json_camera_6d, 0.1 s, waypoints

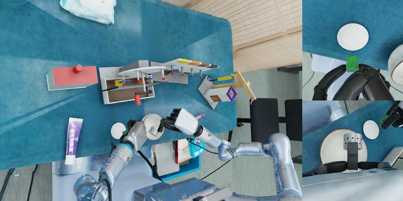R 49 96 859, -90 20 38, -43 -53 -73, 17, tips -6 99 109, -24 113 138, -25 80 84, -39 82 69, -57 80 61. L -94 131 795, -40 33 85, 77 -37 51, 17, tips 24 95 110, 55 110 137, 46 80 85, 53 84 62, 67 80 48. Camera 797, 55 -5 -83
{"right": {"position": [0.049, 0.096, 0.859], "rotation": [-0.053, 0.826, -0.561, -0.431, -0.526, -0.733], "gripper": 0.017, "thumb": [-0.006, 0.099, 0.109], "index": [-0.024, 0.113, 0.138], "middle": [-0.025, 0.080, 0.084], "ring": [-0.039, 0.082, 0.069], "little": [-0.057, 0.080, 0.061]}, "left": {"position": [-0.094, 0.131, 0.795], "rotation": [-0.487, -0.866, 0.109, 0.775, -0.372, 0.512], "gripper": 0.017, "thumb": [0.024, 0.095, 0.110], "index": [0.055, 0.110, 0.137], "middle": [0.046, 0.080, 0.085], "ring": [0.053, 0.084, 0.062], "little": [0.067, 0.080, 0.048]}}

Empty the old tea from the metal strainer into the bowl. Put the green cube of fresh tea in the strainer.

{"right": {"position": [0.043, 0.099, 0.874], "rotation": [0.086, 0.714, -0.695, -0.400, -0.614, -0.680], "gripper": 0.000, "thumb": [-0.006, 0.099, 0.109], "index": [-0.024, 0.113, 0.138], "middle": [-0.025, 0.080, 0.084], "ring": [-0.039, 0.082, 0.069], "little": [-0.057, 0.080, 0.061]}, "left": {"position": [-0.094, 0.130, 0.796], "rotation": [-0.494, -0.863, 0.108, 0.774, -0.380, 0.506], "gripper": 0.000, "thumb": [0.024, 0.095, 0.110], "index": [0.055, 0.110, 0.137], "middle": [0.046, 0.080, 0.085], "ring": [0.053, 0.084, 0.062], "little": [0.067, 0.080, 0.048]}}
